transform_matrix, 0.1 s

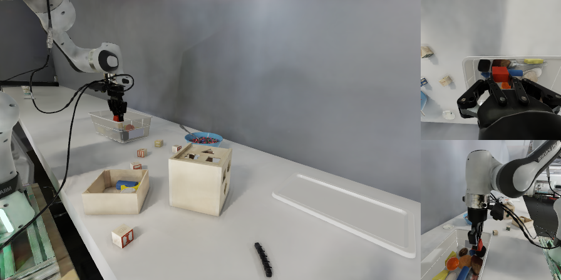R 467 298 110, 1 -1 -100, -14 99 -1, 40. Camera 59 -748 357, 68 66 -32, 70 -71 4
matrix: -0.991 -0.136 0.010 0.467 -0.136 0.991 -0.006 0.298 -0.010 -0.007 -1.000 0.110; gripper: 0.040

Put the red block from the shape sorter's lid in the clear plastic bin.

matrix: -0.992 -0.128 0.000 0.481 -0.128 0.992 -0.004 0.312 0.000 -0.004 -1.000 0.082; gripper: 0.000
